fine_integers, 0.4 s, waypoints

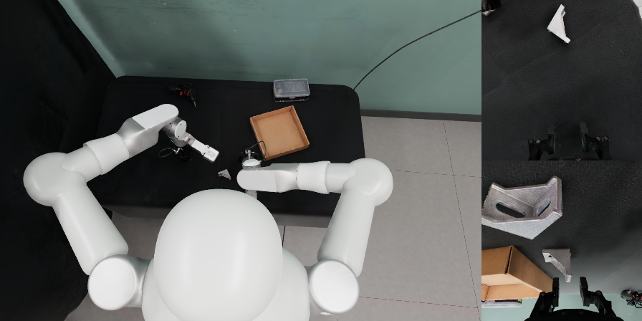R 477 -36 58, 59 8 -81, -13 99 1, 27. L 455 181 101, 1 -11 -99, -90 43 -6, 33. Camera 38 -37 1153, 35 2 -94, 4 -100 -1
47701,-3600,5811,-1607,25040,603,2732,45485,18084,10146,16476,-26138,1555,3302

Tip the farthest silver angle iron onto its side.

48476,-3545,4398,-1682,25065,580,2766,45484,18067,10150,16477,-26138,1558,3366
